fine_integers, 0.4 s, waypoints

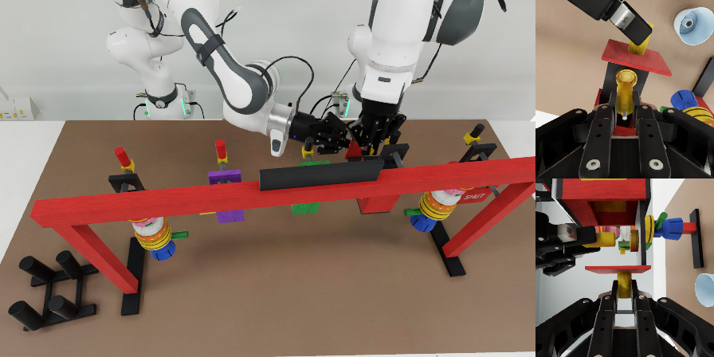R 505 202 267, 39 92 -1, 0 -1 -100, 19. L 569 212 314, 18 3 -98, -32 95 -3, 18. Camera 1047 -42 876, -58 3 -81, 3 100 2
50471,20154,26710,-15596,3186,-3185,1858,56884,21179,31363,-4759,29152,53,1833

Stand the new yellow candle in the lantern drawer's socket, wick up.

50462,20177,26716,-15592,3179,-3181,0,56614,21331,31081,-4896,29183,105,5
